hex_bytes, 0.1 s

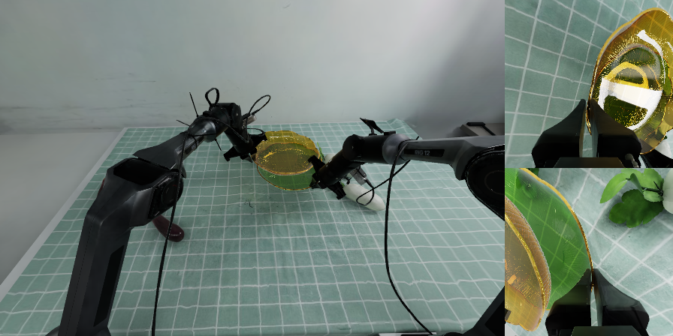R 193 497 408, -23 93 30, 53 38 -76, 4. L -10 456 498, 29 92 26, 89 -36 29, 5. Camera 539, -1 71 70, 100 2 0

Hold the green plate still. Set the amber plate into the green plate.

800800800800800800FF47E080F824800800800FFF
